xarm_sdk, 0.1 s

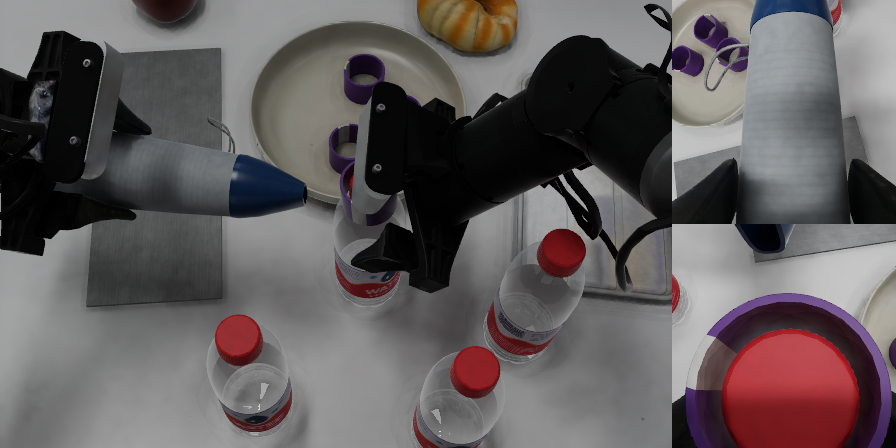R 321 -17 117, -4 57 -82, 100 6 0, 56. L 306 164 177, 29 -46 -84, -94 0 -33, 54. Camera 30 -34 688, 45 7 -89, 16 -99 0
right.set_servo_cartesian([320.9, -16.7, 117.4, -179.9, -34.7, 93.4])
right.set_gripper_position(476)
left.set_servo_cartesian([305.9, 164.4, 177.2, -158.6, -25.9, -99.5])
left.set_gripper_position(462)

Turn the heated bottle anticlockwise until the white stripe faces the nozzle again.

right.set_servo_cartesian([315.4, -16.3, 116.3, -178.9, -35.3, 104.7])
right.set_gripper_position(299)
left.set_servo_cartesian([305.7, 164.4, 177.2, -158.8, -25.9, -99.5])
left.set_gripper_position(253)
